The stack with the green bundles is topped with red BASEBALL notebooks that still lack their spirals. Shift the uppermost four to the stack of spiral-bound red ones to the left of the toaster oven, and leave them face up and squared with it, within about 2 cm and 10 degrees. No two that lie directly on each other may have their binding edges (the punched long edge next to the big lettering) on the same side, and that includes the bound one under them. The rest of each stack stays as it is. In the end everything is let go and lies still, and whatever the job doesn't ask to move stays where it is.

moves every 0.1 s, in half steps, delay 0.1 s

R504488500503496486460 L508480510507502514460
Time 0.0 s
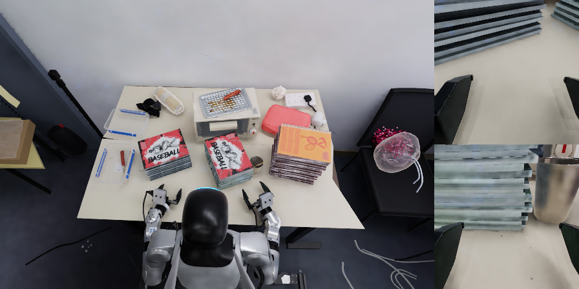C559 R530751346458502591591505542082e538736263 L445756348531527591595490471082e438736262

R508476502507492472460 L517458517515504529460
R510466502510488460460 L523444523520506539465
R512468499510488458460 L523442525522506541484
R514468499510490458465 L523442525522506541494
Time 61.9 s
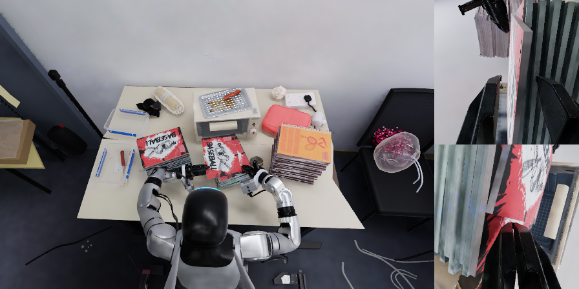C559 R521731360439546564470411534000e557723288 L487734357599502513498600499031e432715316

R506484504
R504490502
R502494502
hold
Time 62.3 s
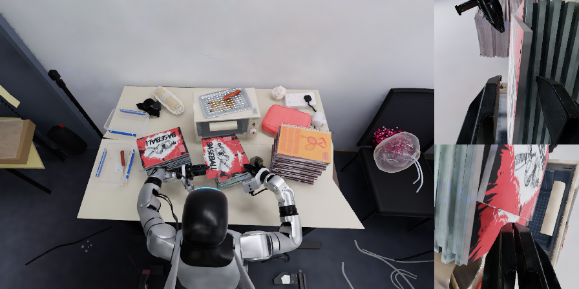C559 R522730360438546564470411534000e558722289 L487734357599502513498600499031e432715316

hold
hold
hold
hold
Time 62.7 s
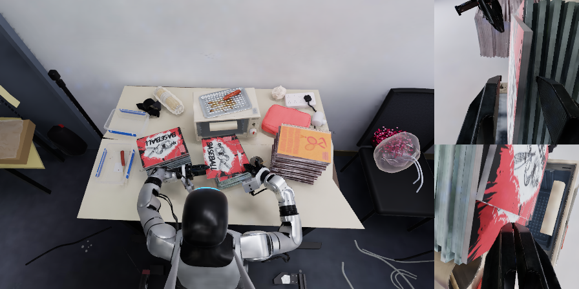C559 R522729361438546564470411534000e558721289 L487734357599502513498600499031e432715316

hold
hold
R508498490502502500532 L502498500500500500468
R517494477504502504532 L506500500500500500468
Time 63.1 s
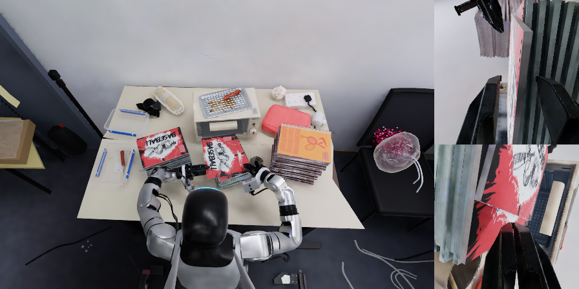C559 R523729360439546564470411534009e558721288 L487734357599502513498600499017e432715316

R523490469506504506522 L504498500500500500483
R523484469508502506500 L502504500500500502495
R521482471508502506500 L491480484500494502495
R521484473508502506500 L479456469498490502495
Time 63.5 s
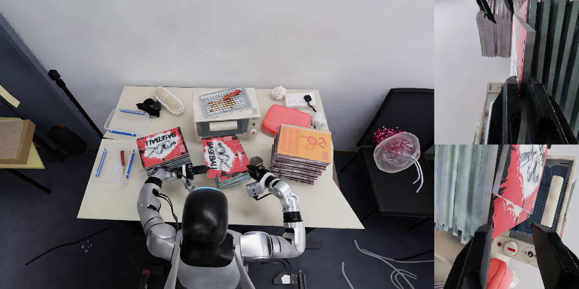C559 R527729355439543567472410533031e560721282 L487733357599502514498600499005e430716314

R513488479506500506500 L481448469500490498495
R515488479508500504500 L483438471502488496495
R519488475508502506500 L481428471504482492495
R525490469506504506500 L477432473504472492495
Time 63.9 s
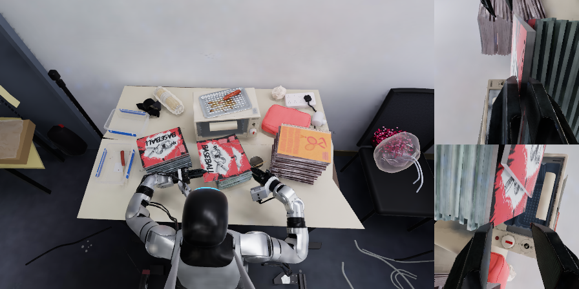C559 R531727351439539569475408530031e560721277 L482727350597507522494600497005e421716304

R525486469506502506500 L483440479504466490495
R513488479506500504500 L485456489504460492495
R504492490 L484466495506456494495
R500498496 L482472499506454496495
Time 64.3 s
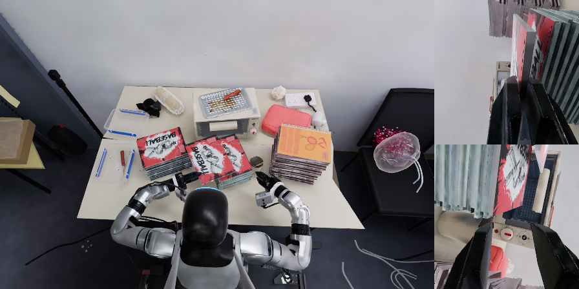C559 R534725348439535571477406527031e561720273 L479723347590505543497600495005e413715292

R500502496 L478476503506454498495
R500502496 L473480513506454500495
R500504496 L471482519504452502495
L467484532502452502495
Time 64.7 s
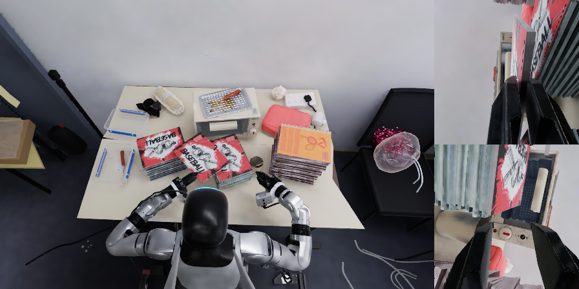C559 R534725347439535571477406527031e561720272 L475721348575504566500600494005e413717284

L464486538502452502495
L458490544500454502495
L460494546498454504495
L460494546496454504495
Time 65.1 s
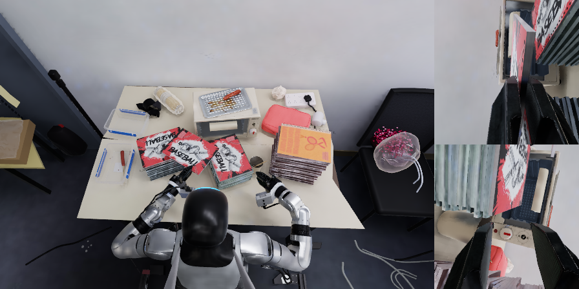C559 R534725347439535571478406527031e561720272 L469719356554506584501600492005e416722284

L458494546496454504495
L458496542498454504495e541536528
L458496540498452504495e546534534
L457498534496452506495
